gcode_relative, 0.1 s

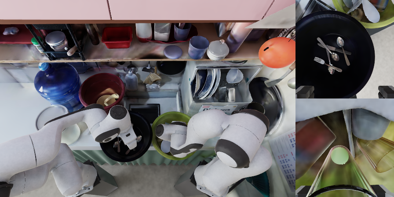R 220 -253 107, 8 -63 -78, 92 -24 30, 66. L 176 112 310, 0 1 -100, -84 -54 -1, 78. Camera -135 -12 1233, 51 0 -86, 0 -100 0

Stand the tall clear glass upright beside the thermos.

T1 G91 G1 X-1.6 Y1.3 Z5.2 A0.0 B0.0 C0.0 S59.8
